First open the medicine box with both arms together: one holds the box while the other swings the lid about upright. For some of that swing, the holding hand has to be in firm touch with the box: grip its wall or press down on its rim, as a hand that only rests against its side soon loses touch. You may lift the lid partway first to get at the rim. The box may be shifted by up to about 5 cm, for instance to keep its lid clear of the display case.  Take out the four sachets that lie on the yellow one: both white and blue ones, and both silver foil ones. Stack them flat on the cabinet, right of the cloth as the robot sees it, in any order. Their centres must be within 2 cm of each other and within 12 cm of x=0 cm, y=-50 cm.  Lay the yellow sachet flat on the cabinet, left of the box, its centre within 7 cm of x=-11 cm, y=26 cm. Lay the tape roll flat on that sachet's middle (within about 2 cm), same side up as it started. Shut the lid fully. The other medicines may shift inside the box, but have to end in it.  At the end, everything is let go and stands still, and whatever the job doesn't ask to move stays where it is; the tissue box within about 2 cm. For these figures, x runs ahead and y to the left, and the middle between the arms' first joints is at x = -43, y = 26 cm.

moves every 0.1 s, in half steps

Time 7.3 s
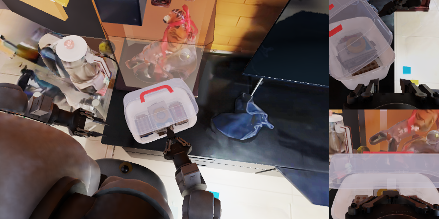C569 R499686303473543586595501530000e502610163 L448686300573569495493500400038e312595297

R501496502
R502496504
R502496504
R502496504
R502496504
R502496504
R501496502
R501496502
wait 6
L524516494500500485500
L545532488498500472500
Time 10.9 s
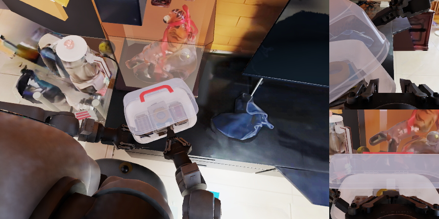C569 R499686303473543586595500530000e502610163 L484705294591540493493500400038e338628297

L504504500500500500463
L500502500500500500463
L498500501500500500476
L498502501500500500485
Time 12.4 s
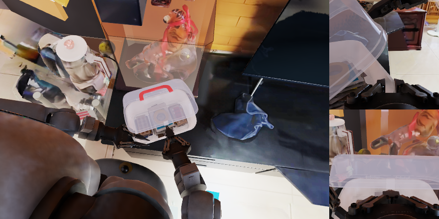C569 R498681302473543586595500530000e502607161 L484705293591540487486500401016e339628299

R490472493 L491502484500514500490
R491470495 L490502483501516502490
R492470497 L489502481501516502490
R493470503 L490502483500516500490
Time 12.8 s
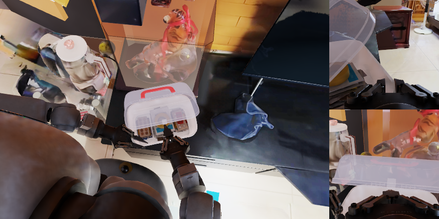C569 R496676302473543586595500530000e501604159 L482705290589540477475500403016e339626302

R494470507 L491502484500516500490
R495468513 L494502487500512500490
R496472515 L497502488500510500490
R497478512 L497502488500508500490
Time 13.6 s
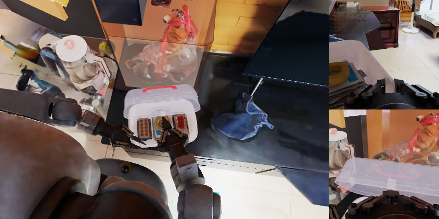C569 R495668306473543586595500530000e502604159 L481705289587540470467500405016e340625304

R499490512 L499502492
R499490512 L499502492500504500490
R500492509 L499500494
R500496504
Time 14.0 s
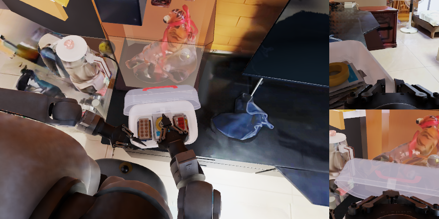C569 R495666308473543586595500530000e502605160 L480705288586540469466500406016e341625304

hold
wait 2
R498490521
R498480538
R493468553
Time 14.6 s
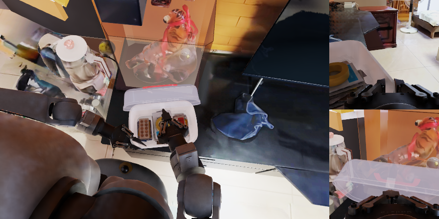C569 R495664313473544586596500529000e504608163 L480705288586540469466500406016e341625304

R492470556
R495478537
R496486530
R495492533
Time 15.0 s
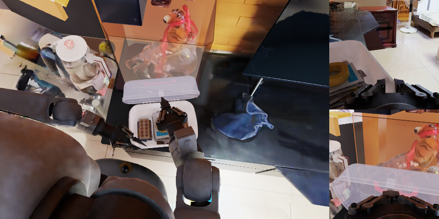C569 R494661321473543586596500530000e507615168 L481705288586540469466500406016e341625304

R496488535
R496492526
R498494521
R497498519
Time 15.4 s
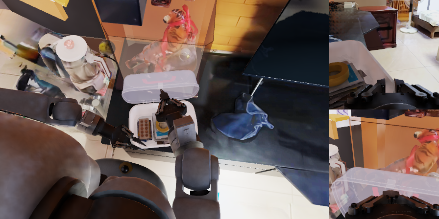C569 R494659326473543586595500530000e508620172 L481705288586540469466500406016e341625304

R498500516
R499502513
R499502513
R499502513
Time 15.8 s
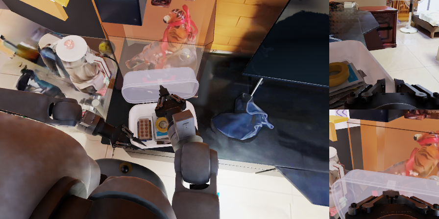C569 R493658329473542586595500530000e509622175 L481705288586540469466500406016e341625304

R500502509
R500504504
R501504502
R500504500
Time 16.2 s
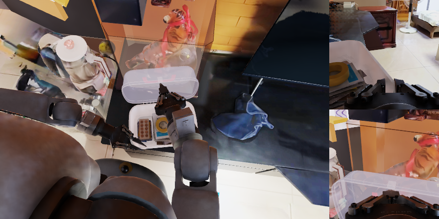C569 R493658330473543586595500530000e509623175 L480705288586540468466500406016e341625304

R502504499
R502504499
R502504499
R499504498
R499504498
R502504499
R502504499
R502504499
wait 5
R510508474 L500500500500500500514
R522514446 L498500501500500500505
R532526435491506500514 L498500501500500500522
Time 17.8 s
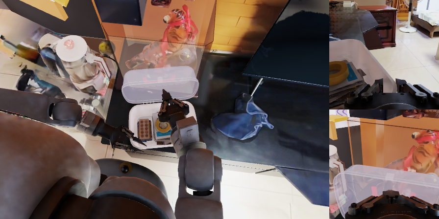C569 R497660324474543586596500529001e508618171 L480705287586541468465499406025e340625304

R540530438484514498513 L501498502500500500517
R533520452487514499510 L501498502500500500513
R534520463483516501520 L495470504
R542526466478522499517 L488444508
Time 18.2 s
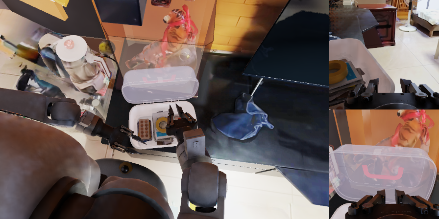C569 R505666314484555582598503518022e504612165 L478703287585542468466498406039e339624305

R540524473477524497528 L500440524502490505508
R538522476475524498520 L517450538504482514508
R537520481475524498529 L526462539505478515515
R539516485478524499521e521512512 L529476544506478517511
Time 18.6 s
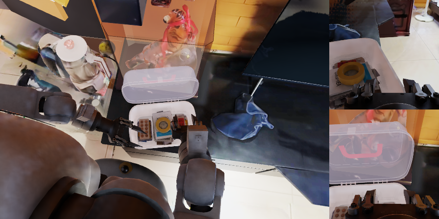C569 R513672309498569572600502501050e500614166 L480698294583551479477497403050e335620305

R537518485479524498529e629462514 L529484540504478518515
R534520483477520497520 L531482541504478518510e521522493
R516518482484510498512e638442530 L524482524501486508507e514518492
R514512487488506497519e579470528 L522484519501488506511
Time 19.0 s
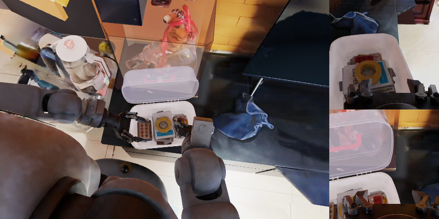C569 R520675307509578562599501486079e527605171 L484697301578562492492497400064e338624305

R516518482484512498516 L516494526503486512510
R517512490487512499511 L524484524504488509506
R507506497492506501500e548484529 L516488515502492505500
Re545476522 L513490514502492504509
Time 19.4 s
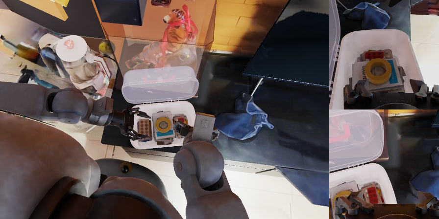C569 R523678304513583554598499478094e538602176 L486698306571570500501499400075e343626305

L511492515500492504509e517498519
R498502496 L515490513502492504506e520494526
Re539470518 L513490518504494505500
Re551460525 L514490511502494504500
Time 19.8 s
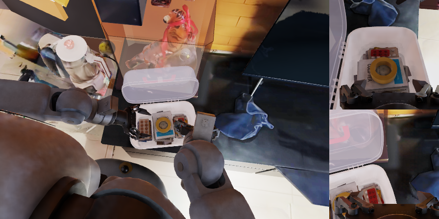C569 R523678304513583554597500478094e543599179 L487698308568573504507499400082e346626308

R498504496 L514490516502492504500
R496504495 L511490510e518486529
Re524478515 L508490503e509482531
Re524478515 L506490508
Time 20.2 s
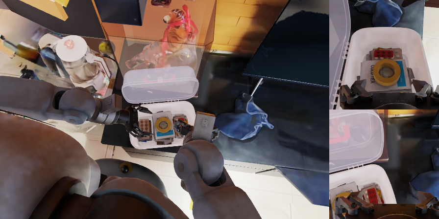C569 R523678305513583554598499478094e548595182 L488698310566575506510500401082e349625311

R500502496 L504492505
R498504495 L503492503
R498502496 L504492505
L504492505
L504494505
L504494505
L504492505
L504492505
L504494505
L504494505
L504492505
L504492505
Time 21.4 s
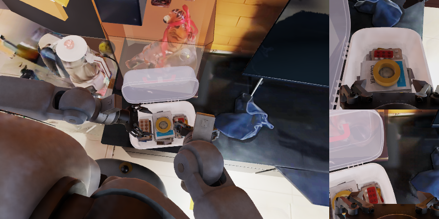C569 R523678304513584553598499478094e549593182 L488698310566575506510500400082e349625311

L504494505
L504494505
L504492505
L504492505
L504494505
L504494505
L504492505
L504492505
L504494505
L504494505
L504492505
L520506506
L535520510
L541528512e546502525
L539530513e546496530
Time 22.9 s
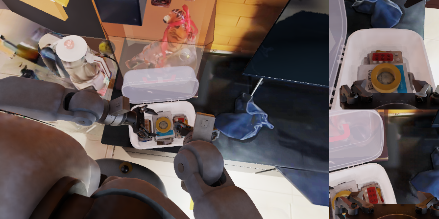C569 R523678304513584553598499478094e549593182 L495702310567574506510499400082e355627313

L532524517
L523520512
L517514508
L516508506e521486523
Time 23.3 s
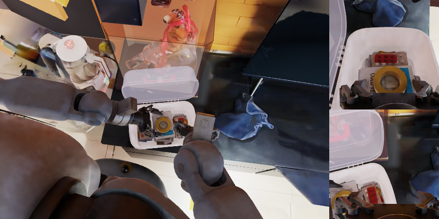C569 R523678304513584553598499478094e549593182 L498706312566575507510500401082e360628315

L511502504501500497494e515484524
L505496511504502498494
L503494507502500499488
L504494505499500498488
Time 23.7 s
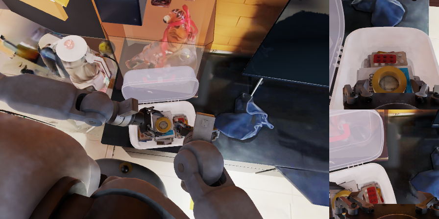C569 R523678304513584553598499478094e549593182 L499707312566574506509500400072e362626318

L504494505499500498488
L505494506501500497488
L505494506502498499488
L502494505502498499488
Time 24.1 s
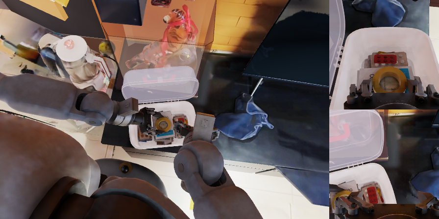C569 R523678304513584553598499478094e549593182 L499707312566574507510500400060e362626318

L503494503499500498488
L503494503499500498494
L504494505501500497494
L502480505502500499494
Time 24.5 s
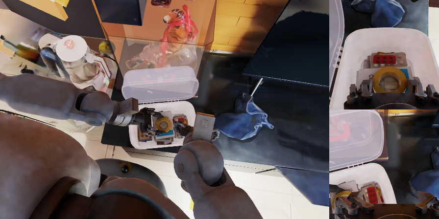C569 R523678304513584553598499478094e549593182 L499707312566575506509500400060e362625318

L501466506500500500504
L501440506
L499424507
L500426504e491458535
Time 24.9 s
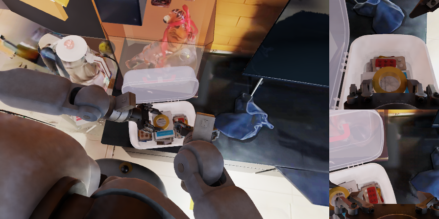C569 R523678304513584553598499478094e549593182 L497699312565575506509500400060e359623319

L502434504e497454541
L502460505
L503484503
L503494501
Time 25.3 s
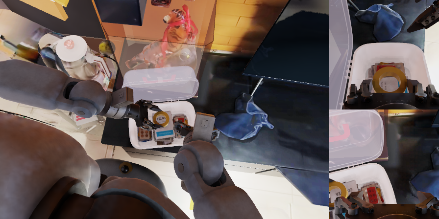C569 R523678304513584553598499478094e549593182 L497692313566575506509500400060e358617324

L503494503
L503494503
L503494503
L503494503
L503494501
L503494501
L503494501
L503496501
L503496501
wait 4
L472494497
L442492493
Re534472526 L451496494
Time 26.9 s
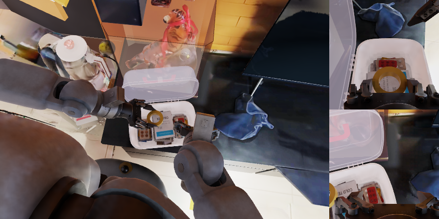C569 R523678304513583554598499478094e550593183 L490691313566574507510500400060e352614324

Re542462536 L455494487e466462511
L441490487e454450510
R498504496 L424494492
Re521480521 L456494489
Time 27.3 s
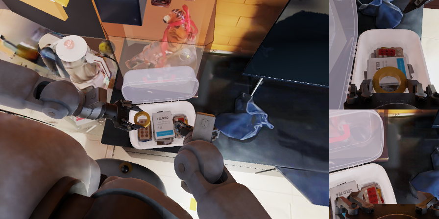C569 R523678304513583554598499478094e555588187 L479689311566574507510500400060e343607324

R484508494497494499500e529476531 L458494488
R467518486495488498500 L442492489e452458491
R460520485496486500500 L425496490e441450485
R477510493497490499500e515492519 L457494491
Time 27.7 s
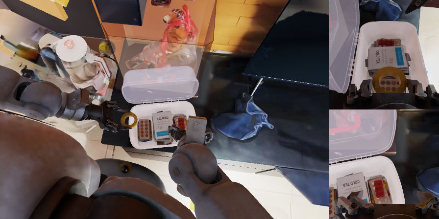C569 R518682301509585552599498485094e558586191 L468688310567574507510500400060e333599321

R467514491497488499500e515494524 L456498496500504500500
R452522486496482500500 L441500500
R441528481494478501500 L424506506500504500500
R465516490496486502500 L455502498
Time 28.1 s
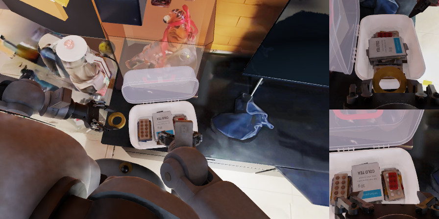C569 R508686298503587550600498497094e560588195 L456688310567574505507500400060e324592316

R465520491496488502500 L455506507500504500500
R454528490493482499500e500530520 L442508508499508498500
R441532485491480500500e499538527 L425516518501506502500
R470518496497488499500 L454512514
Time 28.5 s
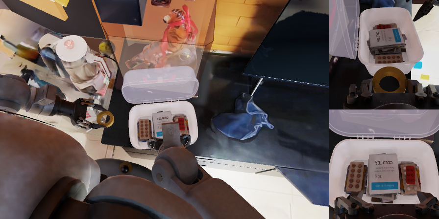C569 R500690296498589546600498508094e559593198 L447689311568573502502500400060e317586311

R485518511496496500500 L454512514500506500500
R491524519490496498500 L445512514500510500500
R489522525491498500500e498540540 L435520525500504504500
R494518520495498498500e510522546 L453512517500504500500e479490472
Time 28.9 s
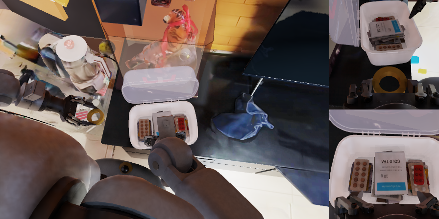C569 R496695299496591540599499511094e558601202 L436690314569573498497500400060e313581306

R502510514 L472510510e487498480
R502504504 L475510507499502503500
Re518484525 L476506504
Re523480531 L474508511500502500500
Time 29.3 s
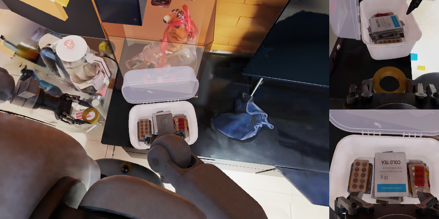C569 R496696299497592540599498512094e560601207 L431691316569573496495500400060e310580303

R504500505 L477508508
L479508507501502502500
Re513486520 L482506504
Re516482526 L485506505
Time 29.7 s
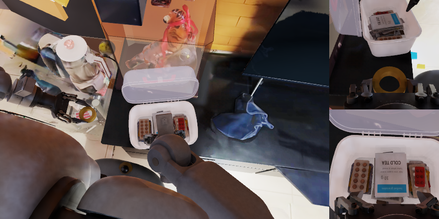C569 R496696300497592540599499512094e562599210 L428692317569573496493500400060e310579302

R505498502 L482506504500502500500
L484506503
L488506503
Re506494508 L494504501
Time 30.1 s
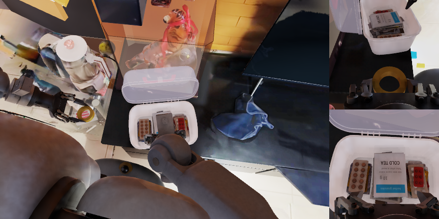C569 R496696300497592540599498512094e563598211 L427692317569572495493501400060e309579302

Re506494508 L496504500
L496504500
L497502499
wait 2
R500520515
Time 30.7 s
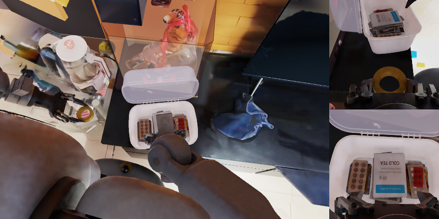C569 R496696300497592540599498512094e563598213 L426693318569573495493501400060e309579302

R500538533
R498552545
R500556548e487542539
R501538530e499518538
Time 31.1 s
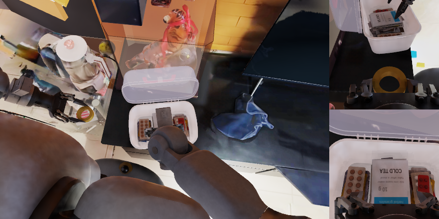C569 R496705308497592540599498512094e560607217 L426693317569573495493501400060e309579301

R503528521
R497532519
R498532516
R500524511e504502524
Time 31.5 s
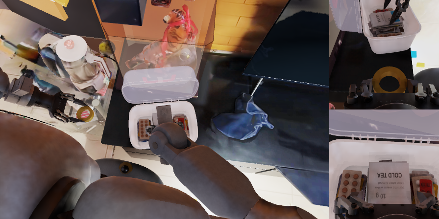C569 R495711311497592540599498512094e559610221 L426693317569573495492501400060e309579301

R499516507e510494526
R502512505
R503508503500500500495
R500504500498500501495
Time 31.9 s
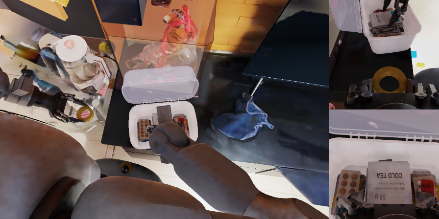C569 R496713312497592540599498512092e560610224 L426693317569573495492501400060e309579301

R498500501501498502495
R498500501501498502495
R502502499500500500495
R500502500500500500495
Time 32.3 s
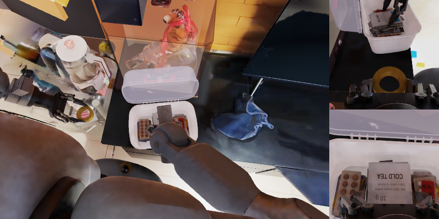C569 R496713312496592540599499512086e560609224 L426693317569573495492501400060e309579301

R500502500500500500495
R499500498500500500495
R499500498500500500495
R498500501500500500495
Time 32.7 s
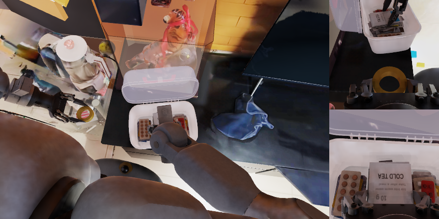C569 R496713312496592540599499512080e560609224 L426693317569573495492501400060e309579301

R500502500500500500495
R500502500500500500495
R497500499500500500495
R499500498500500500495
